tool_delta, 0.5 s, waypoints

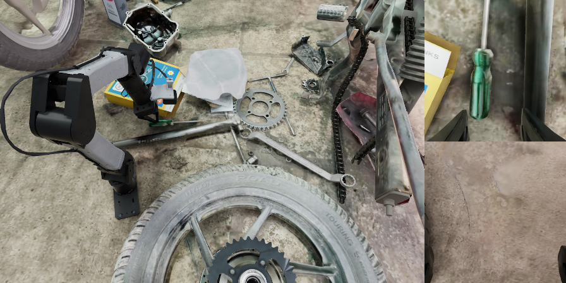R 197 470 -420, 48 87 10, 22 -1 -98, 98. L -192 699 556, 23 97 4, 18 0 -98, 43. Camera 779, -1 84 54, 100 1 0

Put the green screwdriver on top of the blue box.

R500500500500500500501 L476490493515523512499
